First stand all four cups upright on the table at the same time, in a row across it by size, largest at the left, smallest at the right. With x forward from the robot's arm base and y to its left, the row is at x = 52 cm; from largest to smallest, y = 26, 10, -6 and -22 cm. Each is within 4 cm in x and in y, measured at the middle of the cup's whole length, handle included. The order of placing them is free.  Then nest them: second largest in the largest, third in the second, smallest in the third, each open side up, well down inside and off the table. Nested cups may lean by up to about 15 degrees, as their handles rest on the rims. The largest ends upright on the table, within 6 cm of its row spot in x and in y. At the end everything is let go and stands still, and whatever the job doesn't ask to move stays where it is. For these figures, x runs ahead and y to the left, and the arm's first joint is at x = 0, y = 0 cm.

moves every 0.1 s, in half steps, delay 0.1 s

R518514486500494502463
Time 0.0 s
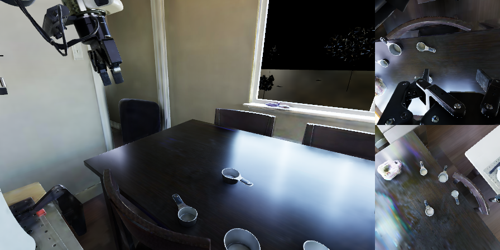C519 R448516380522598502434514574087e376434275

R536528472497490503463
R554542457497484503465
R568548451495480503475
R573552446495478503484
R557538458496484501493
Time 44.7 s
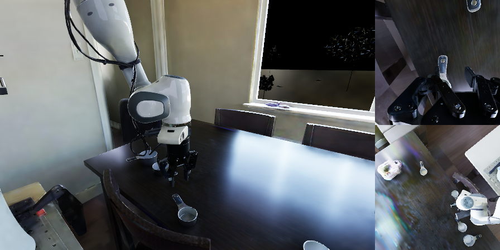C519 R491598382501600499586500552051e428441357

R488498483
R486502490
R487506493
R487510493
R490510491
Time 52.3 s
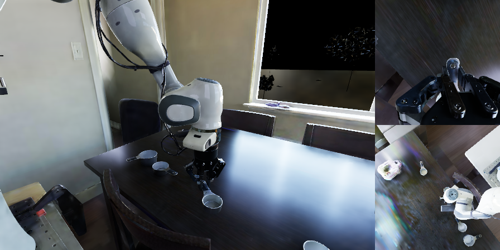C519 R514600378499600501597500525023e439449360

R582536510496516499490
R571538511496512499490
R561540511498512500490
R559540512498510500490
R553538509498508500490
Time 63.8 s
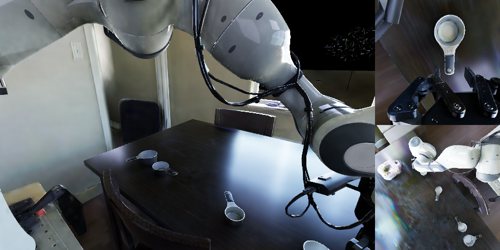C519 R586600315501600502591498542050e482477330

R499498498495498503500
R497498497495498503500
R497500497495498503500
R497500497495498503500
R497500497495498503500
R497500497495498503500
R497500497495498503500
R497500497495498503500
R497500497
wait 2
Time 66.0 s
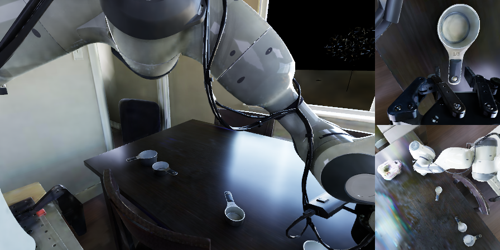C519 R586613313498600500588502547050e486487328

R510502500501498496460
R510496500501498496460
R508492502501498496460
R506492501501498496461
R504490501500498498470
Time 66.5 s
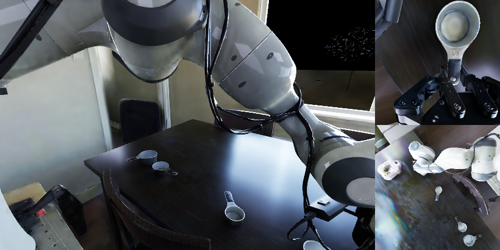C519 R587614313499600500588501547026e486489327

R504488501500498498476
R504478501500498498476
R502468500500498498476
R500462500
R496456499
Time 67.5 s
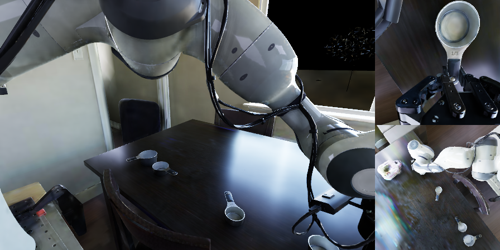C519 R590610314501600500588499547023e486487327

R481484495
R483484496
R482484498
R482484498
R482484498
R482484498
R482484498
R484484498
R486486499
R490490500
R492496500
R494498501
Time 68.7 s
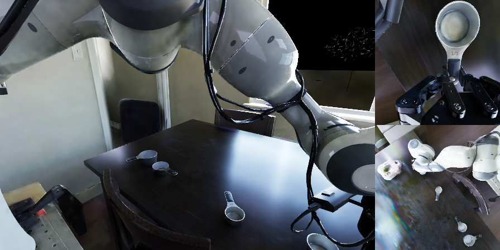C519 R588608313500600500588500547023e485484327

R496500501
hold
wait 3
R495476505
R489452512500496500490
R470442530500492500490
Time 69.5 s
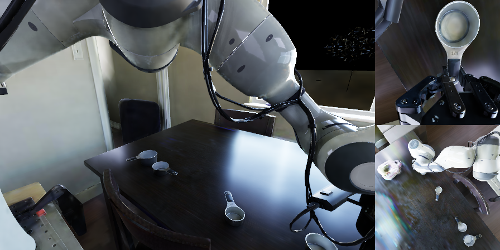C519 R588607314500600500588500548023e485483328

R451442548500488500490
R439448557500488500490
R429464563500486500490
R427476563500484498490
R425486562500484498490
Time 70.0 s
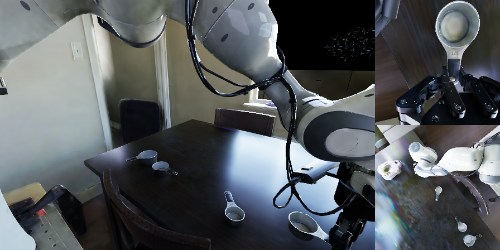C519 R580598324498600500584501555023e479472333

R447492541501488496490
R448494543501488496490
R449494549501488494490
R443494558501486494490
R458494547501490494490
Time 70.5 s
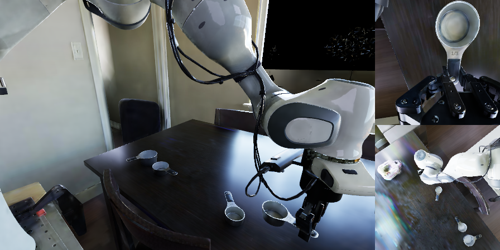C519 R568597334498600499578502562023e473464339

R455492551501488496490
R452492552501488496490
R447492559501486494490
R462492544501490494490
R460492548501488494490
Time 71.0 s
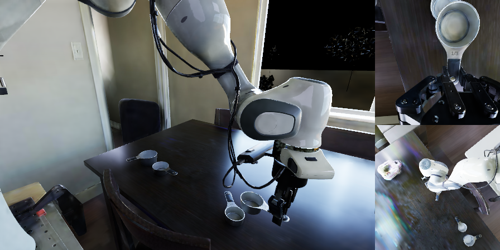C519 R557597344497600499573503568023e467458342

R457492549501488494490
R451492558501486494490
R464492545501490494490
R463492549503488495490
R461492552503488495490
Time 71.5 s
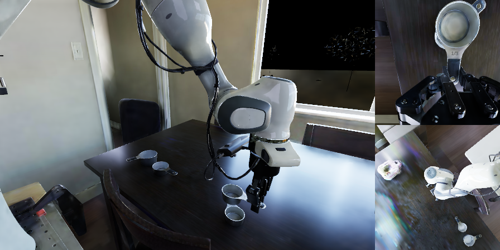C519 R546598355497600499566503575023e461454345

R455492559501486494490
R468492546501490494490
R465492549501490494490
R463492553501490494490
R454492561501490494490
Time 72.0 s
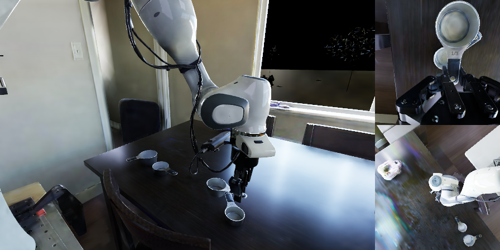C519 R536598364497600499559503581023e456451348

R468492548501494494490
R467492552503494495490
R464492553503494495490
R458494562501492494490
R472494549502494492490
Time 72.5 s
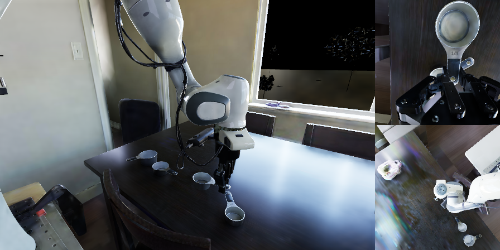C519 R526598374497600499551503586023e452449350

R469502552502494492490
R466510556501494494490
R464516557501494494490
R477514546503498495490
R487524536503500495490
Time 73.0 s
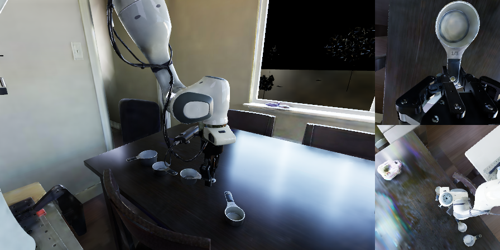C519 R516599385497600499543502590023e448448353

R498532526501502494490
R505538524501502494490
R509540523501502494490
R511538521501504494490
R518536519501504494490
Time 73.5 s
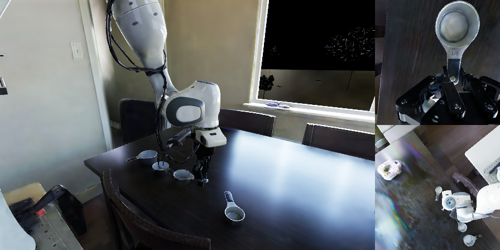C519 R510603388497600499540502592023e447449355

R523534516502506492490
R527534515504506493490
R527534517503508495490
R527534517503508495490
R529530517503508495490
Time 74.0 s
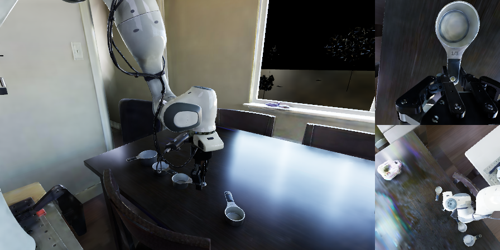C519 R509607388498600498539503592023e448451357

R531524518505508495490
R531520518505508495490
R531516518505510497490
R529516515505510497490
R529516515505508497490
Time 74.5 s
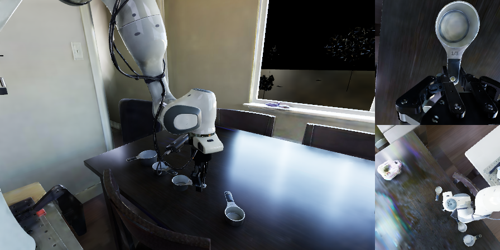C519 R509609388498600498538503592023e448453357

R527516515505508497490
R527516517505508497490
R527516517505508497490
R527514517505508497490
R527514517505508497490
R527514515505508497490
R527514515505508497490
R527514515505508497490
R527516517505508497490
R527516517505508497490
R525514514505508497490
R519512513503508497490
R518512512503508497490
R518510512503508497490
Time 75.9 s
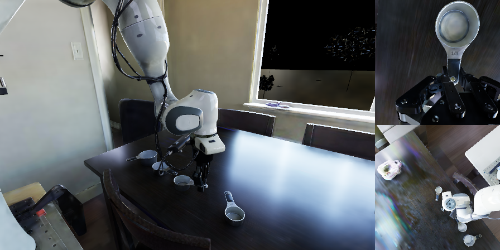C519 R511609389499600498539502592023e449454358

R518510512503508497490
R518510512503506497490
R516510512503506497490
R516510510503506497490
R516510510503506497490
R516510510503506497490
R516510510503506497490
R516524510503506497490
R514536510502506499490
R511542507
R509544506
R509532506
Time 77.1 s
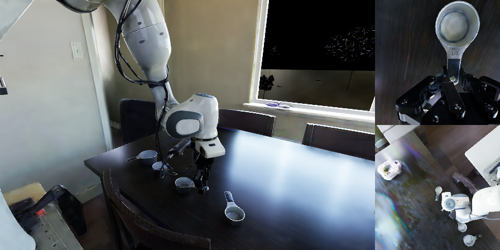C519 R512613390499600499541501591023e451456359

R509518506
R507512506502502499522
R505512505502502499522
R505512505502502499522
R505510503500502500516
